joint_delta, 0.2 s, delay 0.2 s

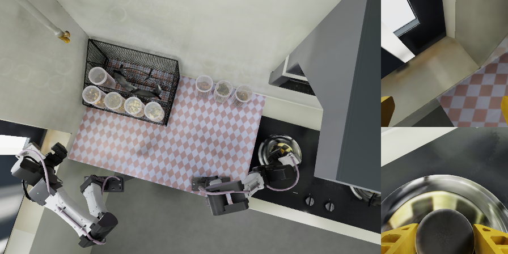R joints -75 84 33 15 -14 -12, 139 -638 65, 44 -69 -58, -83 -55 2, 47. L joints 47 42 51 -55 2 8, 157 441 203, 50 49 -71, 64 -76 -7, 94. Camera 149 -195 1113, 13 2 -99, -1 -100 -2

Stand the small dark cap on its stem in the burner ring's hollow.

R508526487526515510485
